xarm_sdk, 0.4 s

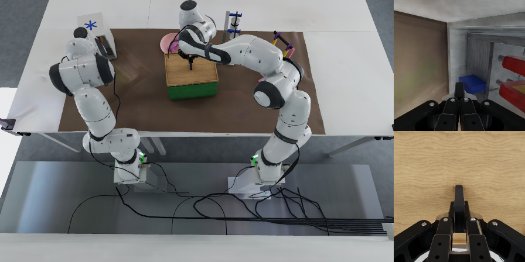R 480 52 223, 0 0 -100, 13 -99 0, 13. L 645 625 71, 41 10 -91, 87 24 42, 0. Camera -310 20 1193, 36 -1 -93, 1 -100 1
right.set_servo_cartesian([479.9, 52.2, 222.5, 179.8, -0.1, 7.2])
right.set_gripper_position(127)
left.set_servo_cartesian([645.3, 624.5, 71.2, 155.1, 0.8, 105.1])
left.set_gripper_position(4)

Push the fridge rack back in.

right.set_servo_cartesian([480.8, 53.3, 220.9, 179.8, 0.0, 7.3])
right.set_gripper_position(0)
left.set_servo_cartesian([649.0, 628.1, 64.5, 154.8, 0.3, 105.0])
left.set_gripper_position(0)
